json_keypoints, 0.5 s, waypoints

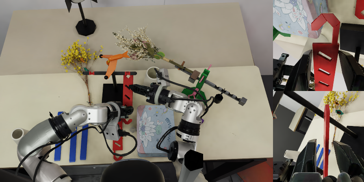R 370 -9 160, 49 84 -23, 40 -45 -80, 23. L 305 22 122, 40 -46 -79, 28 89 -37, 35. Camera -9 -3 864, 46 -2 -89, -5 -100 -1
{"right": {"points": [311.6, -109.6, 188.0, 361.8, 0.9, 177.3, 378.9, -18.3, 143.4]}, "left": {"points": [257.4, 76.4, 216.9, 313.2, 46.3, 111.4, 297.6, -2.9, 131.7]}}

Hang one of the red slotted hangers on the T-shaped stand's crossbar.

{"right": {"points": [322.1, -92.4, 182.4, 372.8, 17.7, 169.9, 389.4, -1.6, 136.9]}, "left": {"points": [257.3, 76.4, 216.9, 308.1, 30.6, 117.8, 302.5, 12.8, 125.1]}}
